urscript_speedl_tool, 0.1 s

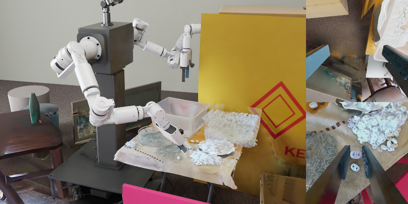R 153 840 1603, 51 82 27, 50 -3 -87, 20. L 214 644 2231, -1 100 0, -32 0 -95, 94. Camera 890, 0 34 94, 100 0 0

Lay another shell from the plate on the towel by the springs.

speedl(in_tool([-0.163, -0.027, 0.008, 0.00, -0.08, 0.05]), a=5) # right
rq_move(255) # right
speedl(in_tool([0.000, 0.000, 0.000, 0.00, 0.00, 0.00]), a=5) # left
rq_move(0) # left
